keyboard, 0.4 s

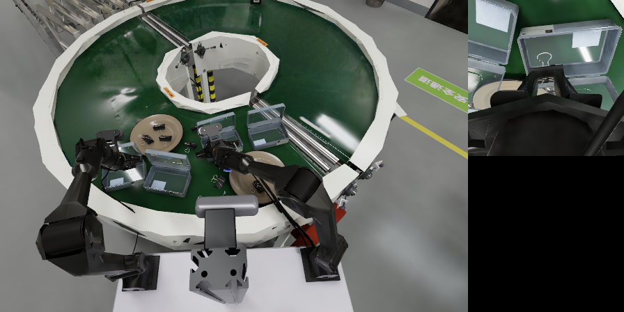R -87 788 548, -22 69 68, -95 1 -32, 19. L -405 757 440, -8 94 33, -99 -3 -16, 20. Camera 877, -1 84 54, 100 2 0

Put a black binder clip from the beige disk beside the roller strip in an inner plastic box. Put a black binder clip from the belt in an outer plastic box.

R> a1 f3 w1 x19 L> f5 w3 e1 x20
